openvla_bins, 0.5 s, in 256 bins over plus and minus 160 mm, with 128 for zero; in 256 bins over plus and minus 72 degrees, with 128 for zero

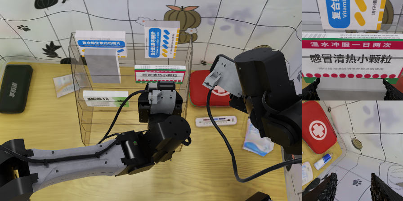R 218 -55 608, 16 -41 90, 36 -82 -44, 39. L 23 -32 722, 2 -81 58, 100 3 1, 62. Camera 869, 1 -45 -89

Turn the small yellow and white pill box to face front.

113 153 114 122 133 90 104 132 113 84 129 126 134 158
